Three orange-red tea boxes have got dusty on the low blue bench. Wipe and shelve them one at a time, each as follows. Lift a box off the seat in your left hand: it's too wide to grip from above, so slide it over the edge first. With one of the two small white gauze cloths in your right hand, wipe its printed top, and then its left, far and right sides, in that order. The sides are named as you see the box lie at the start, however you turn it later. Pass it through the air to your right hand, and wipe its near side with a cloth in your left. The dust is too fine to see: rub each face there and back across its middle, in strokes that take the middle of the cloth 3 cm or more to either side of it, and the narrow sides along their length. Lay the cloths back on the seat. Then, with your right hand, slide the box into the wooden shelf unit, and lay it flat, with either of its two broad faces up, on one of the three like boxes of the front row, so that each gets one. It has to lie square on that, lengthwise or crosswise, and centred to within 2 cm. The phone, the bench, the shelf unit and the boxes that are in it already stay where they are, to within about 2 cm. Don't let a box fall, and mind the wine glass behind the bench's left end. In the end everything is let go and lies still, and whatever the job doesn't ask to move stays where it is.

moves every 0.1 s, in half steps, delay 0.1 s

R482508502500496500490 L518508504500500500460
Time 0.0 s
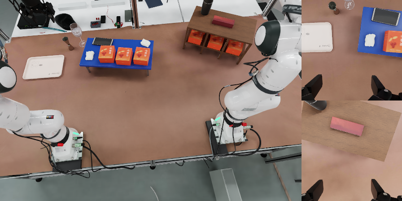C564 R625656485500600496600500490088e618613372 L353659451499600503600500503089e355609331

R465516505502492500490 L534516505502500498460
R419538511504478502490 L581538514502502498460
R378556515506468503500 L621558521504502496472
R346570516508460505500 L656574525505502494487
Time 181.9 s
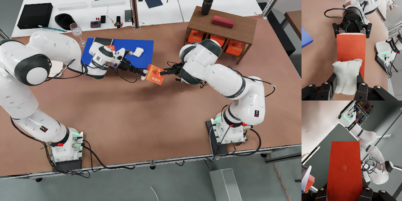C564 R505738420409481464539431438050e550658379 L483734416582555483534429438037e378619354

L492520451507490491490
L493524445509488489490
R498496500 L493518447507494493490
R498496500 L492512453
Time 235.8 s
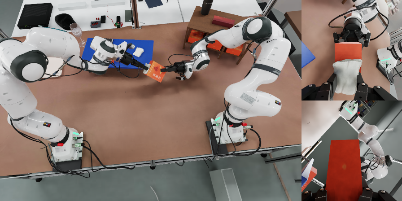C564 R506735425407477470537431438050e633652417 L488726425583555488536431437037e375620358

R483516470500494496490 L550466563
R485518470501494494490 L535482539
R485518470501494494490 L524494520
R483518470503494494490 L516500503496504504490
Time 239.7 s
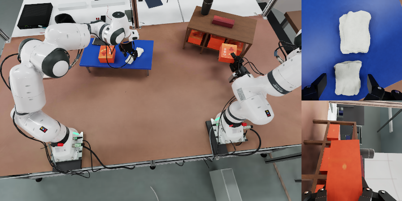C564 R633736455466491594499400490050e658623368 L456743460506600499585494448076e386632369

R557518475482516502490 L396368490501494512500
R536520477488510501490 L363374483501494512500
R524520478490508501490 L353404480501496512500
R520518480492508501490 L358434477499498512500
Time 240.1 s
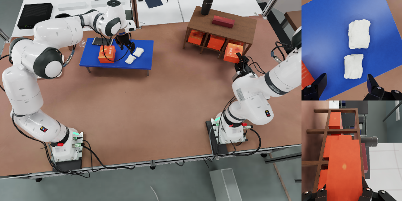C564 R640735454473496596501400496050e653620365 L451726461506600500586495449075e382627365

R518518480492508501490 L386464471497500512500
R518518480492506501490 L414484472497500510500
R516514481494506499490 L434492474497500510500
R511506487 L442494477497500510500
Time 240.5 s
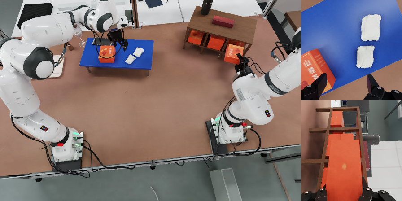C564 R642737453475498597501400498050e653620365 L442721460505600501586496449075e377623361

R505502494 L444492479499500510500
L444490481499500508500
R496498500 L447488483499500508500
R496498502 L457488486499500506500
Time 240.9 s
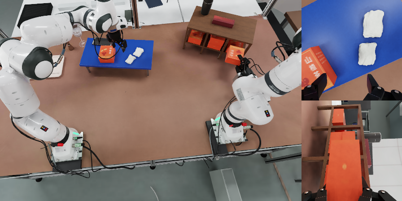C564 R643738452477499597501400500050e653620364 L439721459503600500586497449075e377622360

R496498502 L475490492
R496498502 L490496495
R496500502
R496500502 L506506503
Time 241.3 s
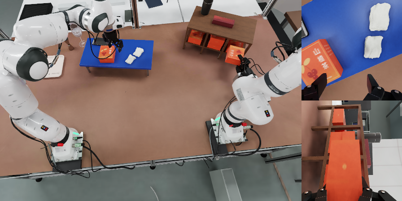C564 R643738452476499597501400500050e653619364 L434719457501600500586499449075e374620357

R496500502 L508506505
R496500504 L507504507
R496500504 L507504507
L507504507
L507504507
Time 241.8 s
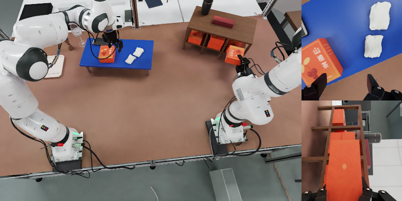C564 R643738452476499597501400500050e653619364 L434720457501600500586499449075e374620357

L507504507
L507504507
L507502507
L507500509
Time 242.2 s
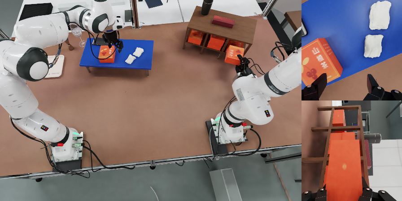C564 R642738452476499597501400500050e653619364 L434720457501600499586499449075e374620357

L505498507
L504498504
hold
hold
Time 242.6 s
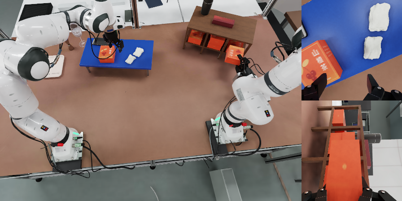C564 R642738452476499597501400500050e653619364 L435720458501600500586499449075e375620358

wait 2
R503500506
R505500511500502500490
R506500517
R506500519500502500490
R506502521
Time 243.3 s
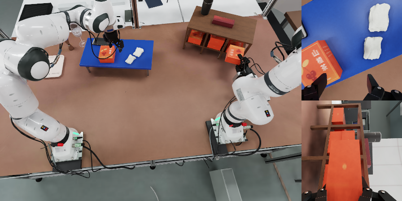C564 R643737453477499597501400499050e652619365 L435720458501600500586499449075e375620358

R508502521
R508502521
R510502521
R510504523
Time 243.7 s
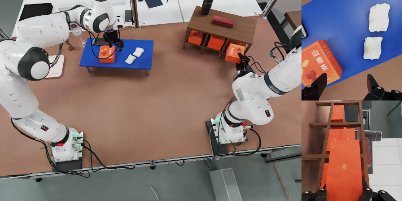C564 R644737456478500597499400499050e652619365 L435720458501600500586499449075e375620358

R510504523500502504490
R508506523
R508506523
R508508523
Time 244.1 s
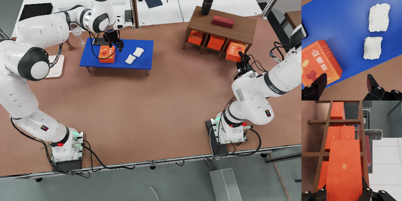C564 R645737458479500598499400499050e651619366 L435720458501600500586499449075e375620358

R508508519
R508508519
R508510521
R510510523
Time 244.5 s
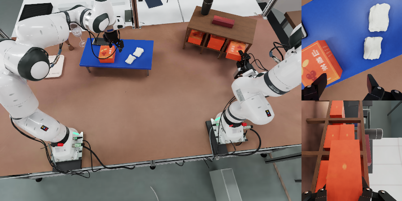C564 R646736460479500598498400499050e651619367 L435720458501600500586499449075e375620358

R510512525
R512512527
R512512527
R512514527
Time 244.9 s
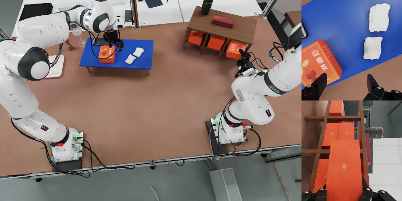C564 R647736463478500598498400499050e651619367 L435720458501600500586499449075e375620358

R512516527
R512516527499500506490
R510518523499500506490
R510518523499500506490
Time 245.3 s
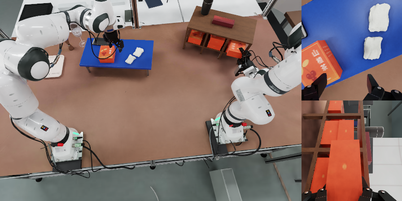C564 R648736465478500598498400499050e651619368 L435720458501600500586499449075e375620358

R510518523499502506490
R512518525501502506490
R512518525501502506490
R514518527499500506490
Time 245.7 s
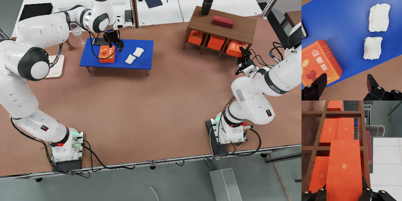C564 R649736468478500598498400499050e652620369 L435720458501600500586499449075e375620358

R514518527499500506490
R514518527499500506490
R512518525499502506490
R512520523499502506490
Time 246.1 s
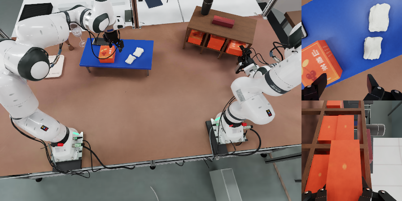C564 R650736471478500598498400499050e652621369 L435720458501600500586499449075e375620358

R512522523499502508490
R512522521499500508490
R510520517499500506490
R509520513499500506490
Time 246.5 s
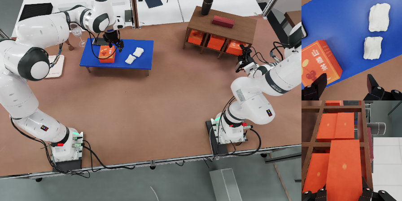C564 R650736473478500598498400499050e653621370 L435720458501600500586499449075e375620358

R507520509499502506490
R505520507499502506490
R505520507
R505516507
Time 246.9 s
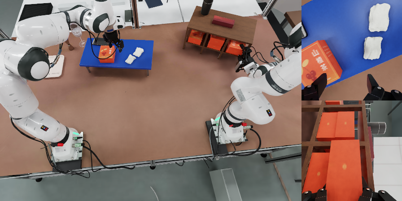C564 R651736473478500598499400500050e654622371 L435720458501600500586499449075e375620358

R505512507
R506508503e520510498
R504502500e513506495
R504500496
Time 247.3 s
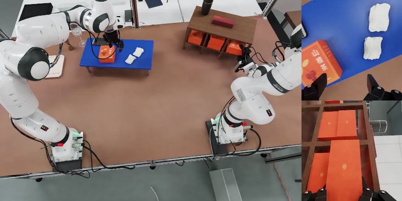C564 R651738475479499598501400500050e657624372 L435720458501600500586499449075e375620358

R504500496
R502500496
R502500496
R500500496
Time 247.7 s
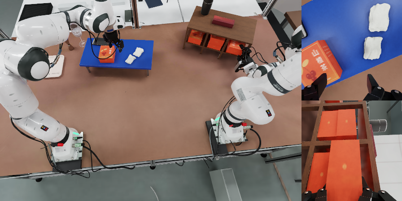C564 R651738475479499598502400500050e658624371 L435720458501600500586499449075e375620358

R500500496
R498500496
R498500496
R496500498
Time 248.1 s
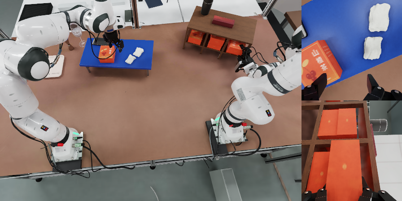C564 R652738474479499598501400500050e658624371 L435720458501600500586499449075e375620358

R496500498
R496500498
R496500498
R496500498
R496500498
R496500498
R496500498
R496500500500498500539 L489500509500494500469
R496500500500498500539 L480498518500488500469
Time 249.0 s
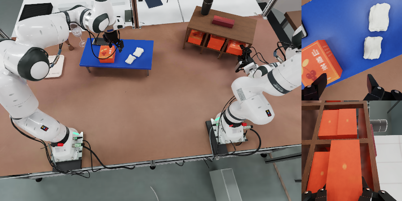C564 R652738474479499598500400500050e658624371 L435720457501600500586499449075e375620358

R498500502500498500539 L452498544500472500470
R500500504500500500534 L426496565500458500485
R504500504500500500522 L408494584500448500500
R503500506500500500509 L403494595498444500500
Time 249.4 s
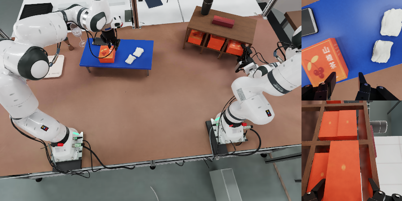C564 R651738474478499598500400499084e658624371 L428720462501600501593500463044e374620358

R502500504 L419496589498450500500
R502498500 L438502579496458500500
R494494481 L471508554494472497500
R486488461 L493510535494484497500
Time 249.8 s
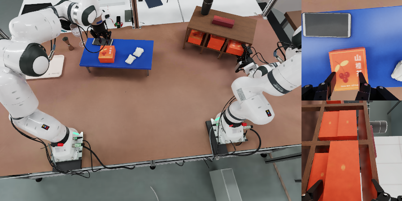C564 R651738474478499598500400499088e658624370 L413718473499600503599501487044e371621361

R475486427 L506510523492492497500
R467478403 L510508517492496497500
R465478396497498492500 L511508515492496497500
R469478403493496485500 L511508515494498497500
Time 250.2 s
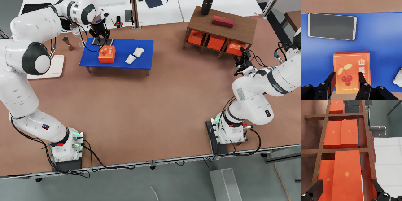C564 R646740466477500597501400500088e657623368 L412718474499600502600501491044e372622363

R478482436481484468500 L511506515496498496500
R483484466472474453500 L509502515
R489492489463464440460 L505496511
R487490505458458436460 L501492506
